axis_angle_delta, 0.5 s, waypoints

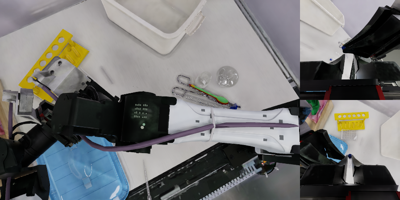R 319 82 243, 70 30 -65, 42 -90 4, 11. L 292 94 230, 27 -96 -3, -66 -21 72, 33. Camera 156 9 757, 18 -10 -98, -47 -88 1

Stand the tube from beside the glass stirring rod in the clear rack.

right position: 0.1 0.6 2.7; rotation: 0.74 -0.66 0.10 4.9; gripper: 0.0
left position: 0.5 -1.2 0.1; rotation: -0.42 -0.67 -0.61 1.1; gripper: 3.4
